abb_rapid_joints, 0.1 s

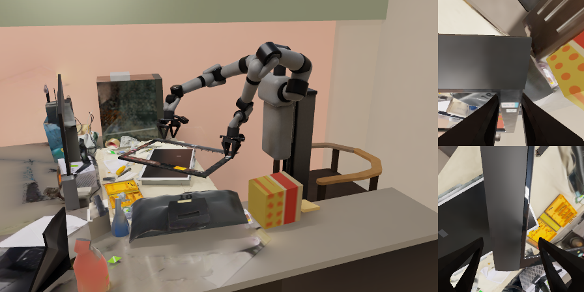R joints -49 58 -48 -93 -19 -22 -68, 490 -223 242, 10 20 -98, 73 65 21, 80. L joints -112 22 -124 -125 15 38 -32, 278 94 223, 23 22 -95, -66 75 1, 29. Camera 917 1697 901, -32 -88 -34, -94 34 0
T_ROB_R: MoveAbsJ [-49.5,58.0,-48.0,-93.1,-18.7,-22.2,-67.7], vmax, fine, tool0;
T_ROB_R: g_MoveTo 79.7;
T_ROB_L: MoveAbsJ [-112.2,22.3,-123.9,-125.2,15.5,37.7,-32.1], vmax, fine, tool0;
T_ROB_L: g_MoveTo 29.0;

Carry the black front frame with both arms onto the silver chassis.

T_ROB_R: MoveAbsJ [-48.9,57.9,-48.2,-93.2,-19.3,-22.0,-66.9], vmax, fine, tool0;
T_ROB_R: g_MoveTo 79.5;
T_ROB_L: g_MoveTo 0.0;
